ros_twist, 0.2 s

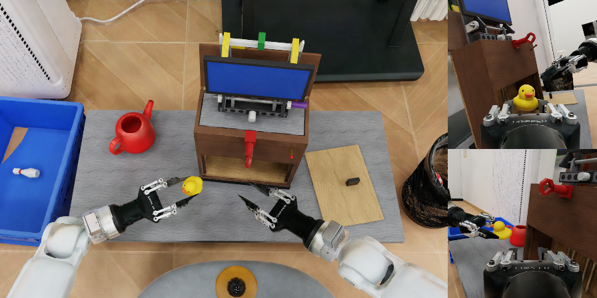R 396 -26 346, 61 77 -20, 79 -60 9, 36. L 412 106 328, 43 -90 -2, -89 -41 -20, 44. Camera 84 27 1233, 43 0 -90, 0 -100 0

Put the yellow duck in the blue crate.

right_twist: {linear: {x: 0.013, y: -0.087, z: -0.036}, angular: {x: 0.00, y: 0.11, z: -0.21}}
right_gripper: {position: 0.037}
left_twist: {linear: {x: 0.025, y: 0.138, z: -0.032}, angular: {x: 0.11, y: 0.10, z: 0.14}}
left_gripper: {position: 0.000}
